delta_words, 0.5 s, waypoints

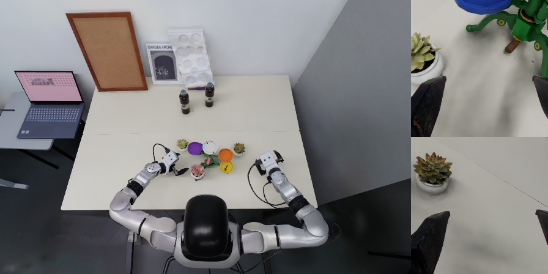R 275 888 340, -10 54 83, 86 -38 35, 82. L -105 957 339, 75 51 43, 52 -4 -85, 81. Camera 1030, 0 90 44, 100 -1 0

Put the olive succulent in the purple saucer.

R right 0 open 1 L left 29 down 32 away 72 tipaway 1 ccw 27 tipleft 1 open 1
